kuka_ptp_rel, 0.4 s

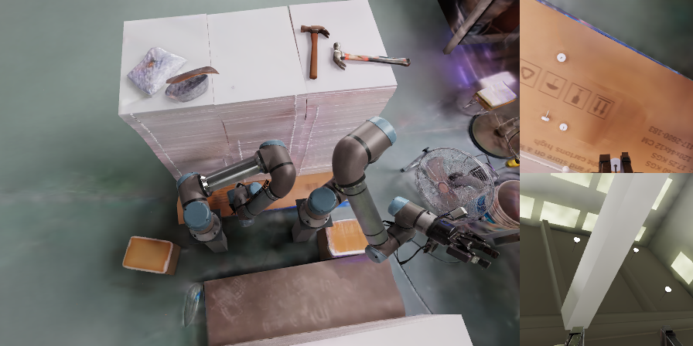R joints -60 -93 132 -247 -86 337, -333 -644 1205, -72 -50 47, 35 -86 -38, 62. L joints 13 -10 133 -205 -74 -106, 261 59 292, 25 19 -95, -47 88 6, 10. Camera -340 44 2097, 38 -5 -92, -12 -99 0

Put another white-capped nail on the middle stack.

R: GRIP(62.2)
L: PTP_REL {A1 0.06, A2 -0.48, A3 0.18, A4 0.34, A5 0.00, A6 0.11}
L: GRIP(0.0)
